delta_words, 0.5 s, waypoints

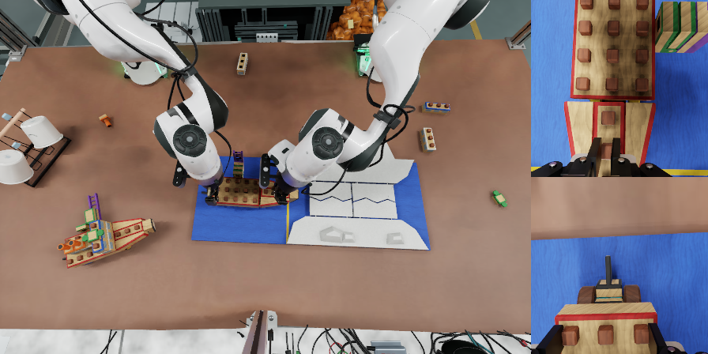R -177 823 248, -5 100 0, 7 1 100, 78. L 17 808 235, -30 95 0, 5 2 100, 13. Camera 936, -2 94 33, 100 2 0

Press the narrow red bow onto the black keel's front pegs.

R tipaway 0 close 40 L left 2 down 9 away 3 tipaway 0 close 13
